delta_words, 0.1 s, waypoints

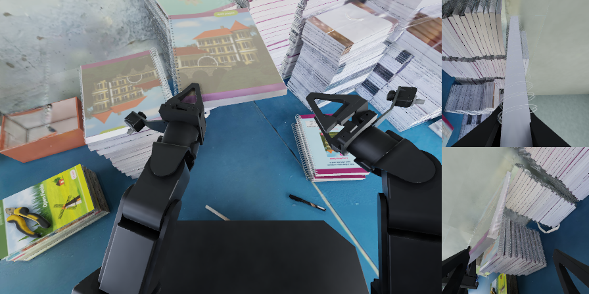R 191 299 255, -54 14 83, 53 82 21, 99. L -51 287 289, 18 -5 98, 0 -100 -5, 20. Base. Camera 784, 0 87 49, 100 0 0

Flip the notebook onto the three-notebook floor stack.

R left 47 up 1 away 5 tipnear 5 cw 4 tipleft 15 open 1 L right 0 ccw 1 close 20 B500500499
